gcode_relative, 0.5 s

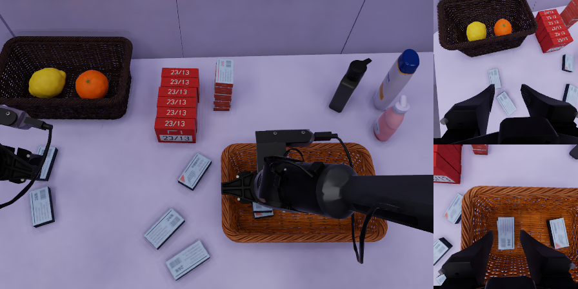R 272 -110 66, 35 0 -94, 2 -100 0, 53. L 305 321 135, 48 -15 -86, -29 -96 1, 54. Camera 32 -19 685, 47 -1 -88, -1 -100 0

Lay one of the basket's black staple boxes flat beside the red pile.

T1 G91 G1 X-0.1 Y-0.1 Z-24.6 A0.0 B0.4 C0.3 S54.3
T2 G91 G1 X0.0 Y0.0 Z0.0 A0.0 B0.0 C0.0 S53.9
